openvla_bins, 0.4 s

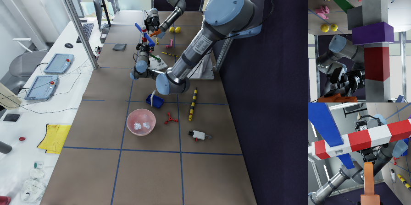R 24 -590 1271, 9 84 -54, 25 50 83, 27. L -63 -494 1247, 9 -81 58, -100 -6 7, 57. Camera 1016, -2 -58 -82

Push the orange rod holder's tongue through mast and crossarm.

126 128 124 125 120 131 0 128 128 128 128 128 128 166
